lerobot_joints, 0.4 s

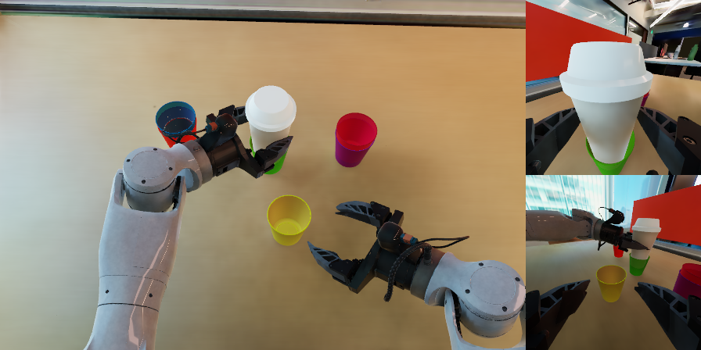R joints -103 -79 93 -111 -3 16 56, 396 -52 109, 53 79 -30, 83 -56 -1, 78. L joints 67 -83 -86 -69 2 9 -51, 592 44 121, 62 -76 -23, -78 -63 0, 72. Camera 102 48 813, 49 2 -87, 3 -100 0
{"right_j1.pos": -103.3, "right_j2.pos": -79.2, "right_j3.pos": 92.7, "right_j4.pos": -110.9, "right_j5.pos": -2.6, "right_j6.pos": 15.5, "right_j7.pos": 56.4, "right_grip.pos": 99, "left_j1.pos": 67.1, "left_j2.pos": -82.5, "left_j3.pos": -85.8, "left_j4.pos": -69.4, "left_j5.pos": 2.3, "left_j6.pos": 9.0, "left_j7.pos": -50.9, "left_grip.pos": 91}

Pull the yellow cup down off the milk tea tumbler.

{"right_j1.pos": -103.3, "right_j2.pos": -79.2, "right_j3.pos": 92.7, "right_j4.pos": -110.9, "right_j5.pos": -2.6, "right_j6.pos": 15.5, "right_j7.pos": 56.4, "right_grip.pos": 100, "left_j1.pos": 66.9, "left_j2.pos": -82.8, "left_j3.pos": -85.6, "left_j4.pos": -66.8, "left_j5.pos": 2.6, "left_j6.pos": 6.6, "left_j7.pos": -50.6, "left_grip.pos": 39}
